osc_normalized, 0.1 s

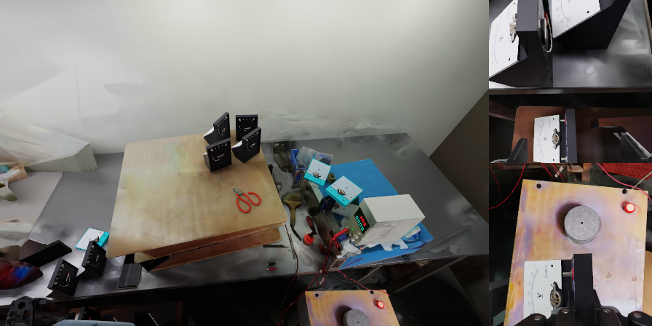R 93 -444 168, 25 2 -97, 3 -100 -1, 16. L 342 614 75, 42 1 -91, 0 -100 -1, 88. Camera 144 5 1002, 67 -7 -74, -11 -99 0

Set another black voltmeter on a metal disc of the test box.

[-0.065, -0.025, -0.118, 0.002, -0.003, 0.035, 1.00, 0.000, 0.000, 0.000, 0.000, 0.000, 0.000, -1.00]
